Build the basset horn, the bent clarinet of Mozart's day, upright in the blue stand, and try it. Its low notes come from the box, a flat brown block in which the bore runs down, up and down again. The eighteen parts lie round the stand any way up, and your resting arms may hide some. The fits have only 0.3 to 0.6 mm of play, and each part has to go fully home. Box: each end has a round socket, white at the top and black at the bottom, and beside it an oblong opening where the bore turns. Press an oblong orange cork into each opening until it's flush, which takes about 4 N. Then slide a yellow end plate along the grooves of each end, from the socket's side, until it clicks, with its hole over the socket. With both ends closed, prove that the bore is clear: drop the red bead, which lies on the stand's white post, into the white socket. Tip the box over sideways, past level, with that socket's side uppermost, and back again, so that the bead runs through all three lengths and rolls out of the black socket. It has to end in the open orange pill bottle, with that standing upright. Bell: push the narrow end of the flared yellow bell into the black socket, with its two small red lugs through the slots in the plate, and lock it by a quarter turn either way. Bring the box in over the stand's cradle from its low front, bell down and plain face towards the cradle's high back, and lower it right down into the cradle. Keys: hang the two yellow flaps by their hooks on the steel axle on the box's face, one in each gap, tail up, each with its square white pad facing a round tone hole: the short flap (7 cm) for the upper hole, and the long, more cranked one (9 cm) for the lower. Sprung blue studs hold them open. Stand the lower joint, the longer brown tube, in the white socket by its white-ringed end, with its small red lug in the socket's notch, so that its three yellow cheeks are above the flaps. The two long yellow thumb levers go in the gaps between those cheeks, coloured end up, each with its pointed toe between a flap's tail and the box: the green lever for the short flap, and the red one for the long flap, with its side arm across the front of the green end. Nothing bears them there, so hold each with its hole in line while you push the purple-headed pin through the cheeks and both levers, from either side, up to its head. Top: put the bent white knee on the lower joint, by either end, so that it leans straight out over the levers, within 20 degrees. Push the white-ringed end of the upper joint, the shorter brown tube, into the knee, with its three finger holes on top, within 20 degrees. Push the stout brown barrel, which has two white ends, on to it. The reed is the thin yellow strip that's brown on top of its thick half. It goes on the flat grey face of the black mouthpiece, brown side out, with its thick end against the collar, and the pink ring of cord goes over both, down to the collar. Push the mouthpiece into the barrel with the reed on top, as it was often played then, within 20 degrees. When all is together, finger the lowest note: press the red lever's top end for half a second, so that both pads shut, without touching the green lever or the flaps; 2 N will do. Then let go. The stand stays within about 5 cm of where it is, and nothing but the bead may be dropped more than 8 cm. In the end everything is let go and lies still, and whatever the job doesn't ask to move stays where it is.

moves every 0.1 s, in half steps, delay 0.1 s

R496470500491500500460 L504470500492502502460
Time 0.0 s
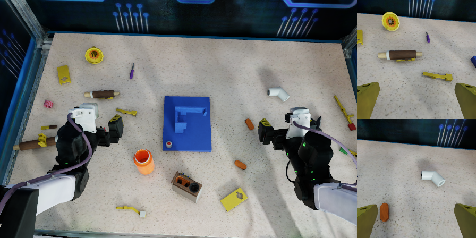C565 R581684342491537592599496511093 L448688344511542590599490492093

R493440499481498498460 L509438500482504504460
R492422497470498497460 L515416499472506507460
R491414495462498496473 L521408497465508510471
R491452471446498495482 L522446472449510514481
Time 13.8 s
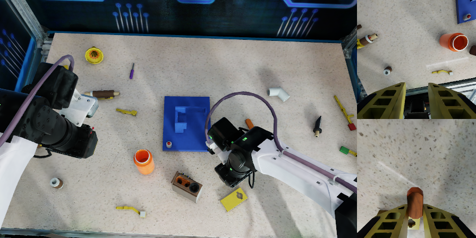C565 R545699301501600499581500559016 L451650305504599515597499477025

R493496503
R495496503
R496496500
R496496500
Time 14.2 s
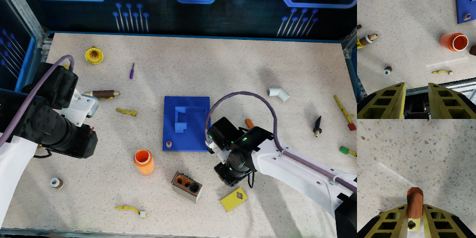C565 R544699302500600500581500559016 L451650305504599515597499477025

R498496501
R500496500
R501496502
R501496502
R501496502
R501496502
R501496502
R501496502
hold
R501508502
R501516502
R502524504
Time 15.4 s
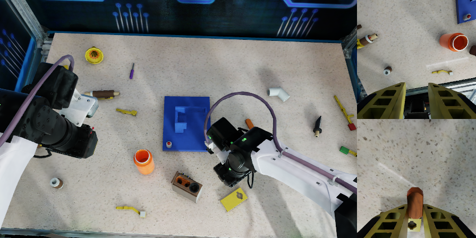C565 R544699302500600500580500559016 L451650305504599515597499477025

R502526504
R501526502
R501528502500500500490
R503532501
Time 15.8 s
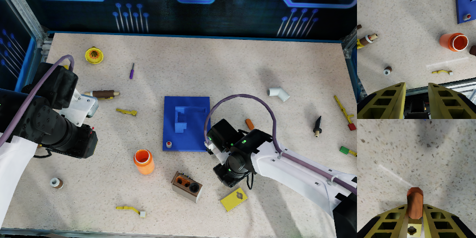C565 R543701302499600502580500559016 L451650305504599515597499477025

R503534501
R503530501
R503526501
R504524498496500495490
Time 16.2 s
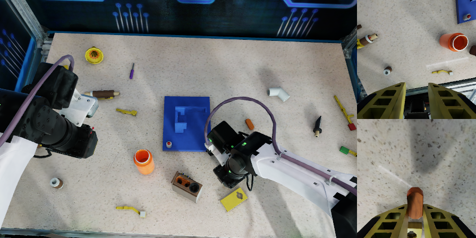C565 R543702302498600503581500559016 L451650305504599515597499477025

R505524497494500496490
R507524497494500496490
R506524495494500496490
R507520497496500495490
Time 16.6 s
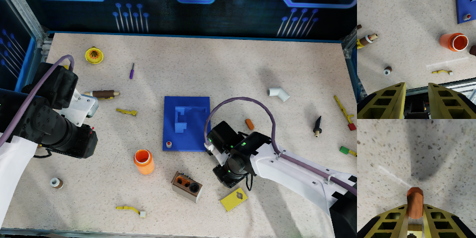C565 R543703302498600503581500559016 L451650305504599515597499477025

R505512497
R503504501
hold
hold
